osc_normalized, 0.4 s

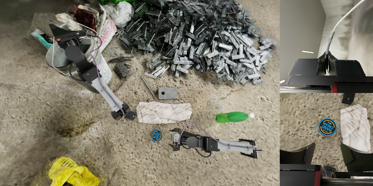R -57 -83 150, -20 79 -58, 97 24 0, 87. L 205 655 618, 65 70 29, 7 33 -94, 4. Camera -59 170 1058, 25 7 -97, 34 -94 2

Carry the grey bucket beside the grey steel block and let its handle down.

[0.073, 0.030, 0.101, 0.032, 0.072, -0.019, -0.01, 0.273, -0.204, 0.008, 0.001, 0.015, -0.312, 1.00]
